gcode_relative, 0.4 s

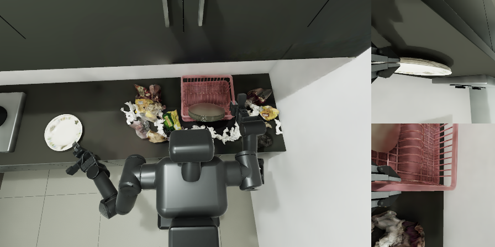R 460 -310 109, 75 2 -66, 3 -100 1, 18. L 231 738 41, 66 68 -31, 20 24 95, 3. Camera -28 18 1238, 30 -1 -95, -3 -100 0

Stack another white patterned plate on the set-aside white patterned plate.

T1 G91 G1 X0.0 Y0.0 Z0.0 A0.0 B0.0 C0.0 S3.4
T2 G91 G1 X-0.2 Y1.0 Z-0.1 A0.0 B0.0 C0.0 S0.0
